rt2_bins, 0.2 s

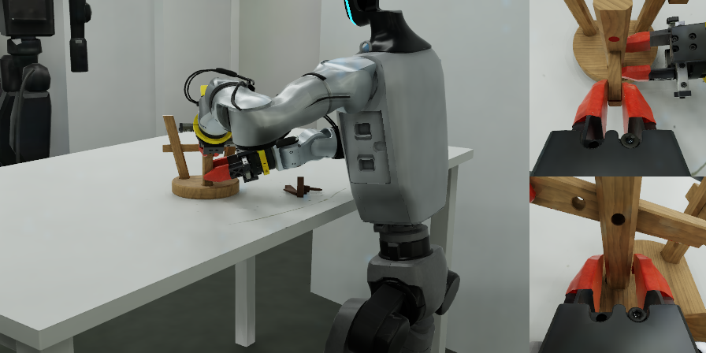R 321 85 49, 71 66 -24, 70 -68 20, 24. L 283 128 102, 58 -57 -59, -70 -72 0, 10. Camera -548 1095 352, 57 -79 -23, -81 -59 1

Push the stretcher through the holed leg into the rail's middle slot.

0 128 128 128 128 128 128 186 129 127 128 128 128 128 255
